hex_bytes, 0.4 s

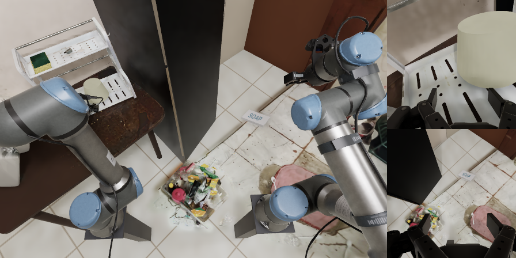R 369 634 544, -2 89 45, 100 1 2, 87. L -604 990 718, -33 59 74, 94 29 18, 79. Camera 1048, -2 87 49, 100 2 0

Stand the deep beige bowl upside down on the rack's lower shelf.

80080080080080080000D8457E155A7C875F73D18E
